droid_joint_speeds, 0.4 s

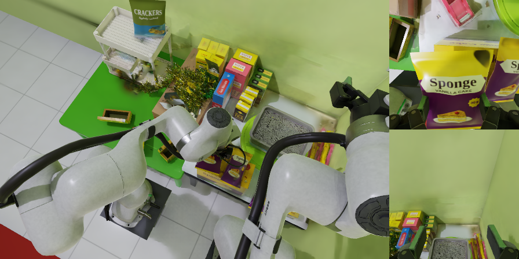R joints 0 -61 -4 -130 0 134 -2, 370 -290 742, 91 0 -42, -1 -100 0, 91. L joints -17 -37 -29 -155 -20 120 -36, 241 -6 237, 0 0 -100, 14 -99 0, 72. Camera -68 -78 1239, 35 17 -92, 43 -90 0

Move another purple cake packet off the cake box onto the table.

[0.00, 0.00, 0.00, 0.00, 0.00, 0.00, 0.00, 0.00, 0.01, 0.20, -0.16, 0.17, 0.01, 0.06, -0.15, 0.21]
